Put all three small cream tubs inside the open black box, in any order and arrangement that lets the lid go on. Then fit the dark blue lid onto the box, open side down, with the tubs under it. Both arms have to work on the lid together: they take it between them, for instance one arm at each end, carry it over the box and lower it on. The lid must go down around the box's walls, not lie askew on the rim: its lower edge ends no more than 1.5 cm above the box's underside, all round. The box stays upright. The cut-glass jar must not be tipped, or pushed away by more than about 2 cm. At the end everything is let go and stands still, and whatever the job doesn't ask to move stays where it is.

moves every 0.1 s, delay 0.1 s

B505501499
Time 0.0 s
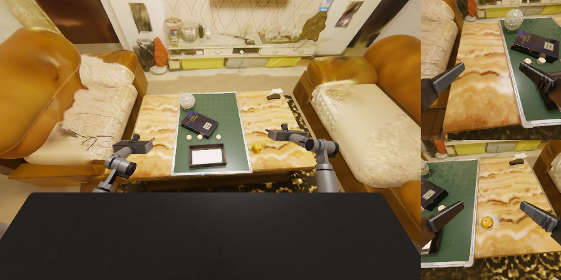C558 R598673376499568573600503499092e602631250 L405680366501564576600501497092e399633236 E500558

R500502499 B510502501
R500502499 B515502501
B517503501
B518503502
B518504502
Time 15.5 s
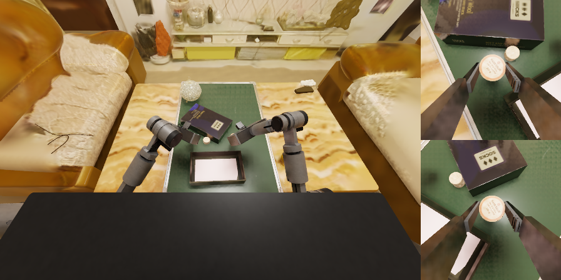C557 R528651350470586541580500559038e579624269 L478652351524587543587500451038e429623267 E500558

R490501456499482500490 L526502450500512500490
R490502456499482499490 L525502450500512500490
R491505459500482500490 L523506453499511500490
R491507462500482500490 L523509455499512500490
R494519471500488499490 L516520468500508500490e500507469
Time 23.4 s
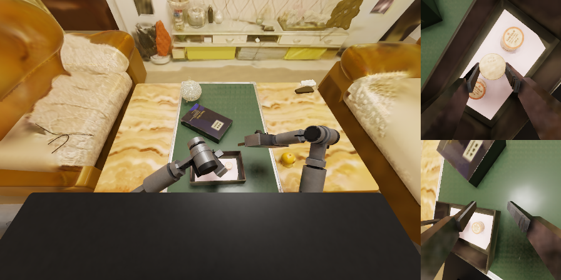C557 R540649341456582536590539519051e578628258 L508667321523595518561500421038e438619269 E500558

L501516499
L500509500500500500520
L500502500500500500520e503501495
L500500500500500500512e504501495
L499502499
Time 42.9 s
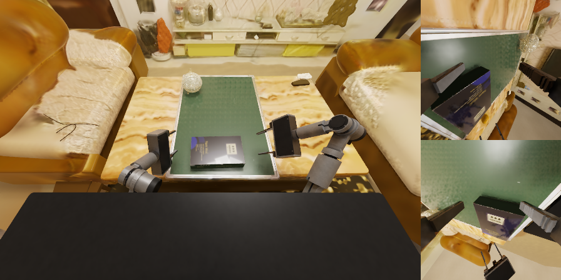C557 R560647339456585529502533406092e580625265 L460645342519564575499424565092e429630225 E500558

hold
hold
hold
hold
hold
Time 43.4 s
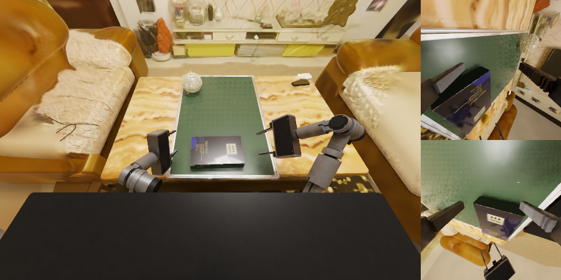C557 R560647339456585529502533406092e580625265 L460645342519564575499424565092e429630225 E500558

hold
hold
hold
hold
hold
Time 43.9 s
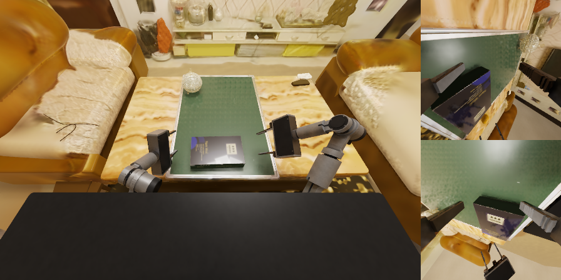C557 R560647339456585529502533406092e580625265 L460645342519564575499424565092e429630225 E500558

hold
hold
hold
hold
hold
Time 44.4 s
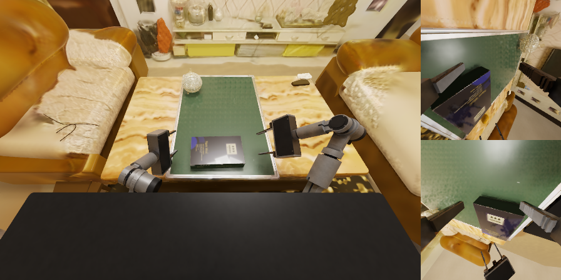C557 R560647339456585529502533406092e580625265 L460645342519564575499424565092e429630225 E500558

done
